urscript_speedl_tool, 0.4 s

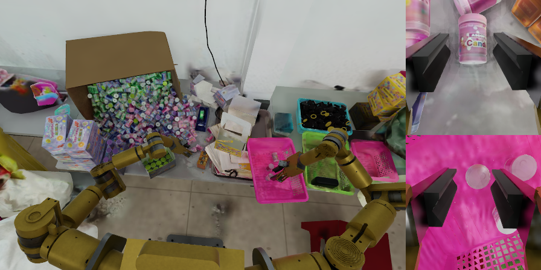R 378 1076 385, -21 97 9, 37 0 93, 33. L -54 1208 582, 41 87 26, 52 0 -85, 42. Camera 1243, 1 87 49, 100 -2 0

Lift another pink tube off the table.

speedl(in_tool([0.238, -0.029, -0.069, -0.10, 0.41, 0.37]), a=5) # right
rq_move(120) # right
speedl(in_tool([-0.012, 0.001, 0.021, 0.00, 0.00, 0.00]), a=5) # left
rq_move(255) # left
